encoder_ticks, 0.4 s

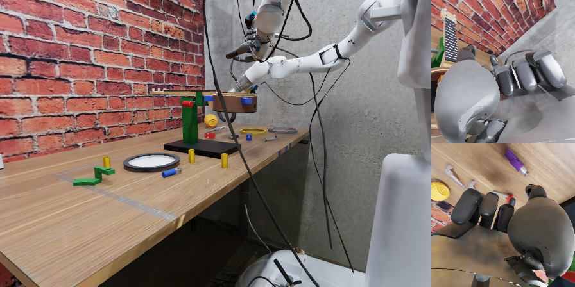R joints -6 -56 -72 -115 -34 -44 41, 594 -190 98, -4 -22 -97, -99 15 1, 31, tips -66 -143 229, -61 -181 228, -30 -140 134, -6 -137 139, 10 -146 127. L joints 12 78 50 -156 113 -24 -6, 465 18 358, 100 -4 0, -4 -100 1, 34, tips -61 149 218, -59 192 219, -28 153 120, -7 157 116, 12 161 110. Camera 28 820 242, 52 -83 -22, -85 -53 0
1979,1415,1229,743,1656,1542,2514,31,-66,-143,229,-61,-181,228,-30,-140,134,-6,-137,139,10,-146,127,2181,2941,2614,270,3332,1780,1981,34,-61,149,218,-59,192,219,-28,153,120,-7,157,116,12,161,110

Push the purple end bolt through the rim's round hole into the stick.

1962,1419,1221,763,1651,1548,2491,34,-65,-143,229,-61,-181,228,-30,-140,134,-6,-137,139,10,-146,127,2249,2945,2576,254,3389,1813,1956,36,-61,149,218,-59,192,219,-28,153,120,-7,157,116,12,161,110
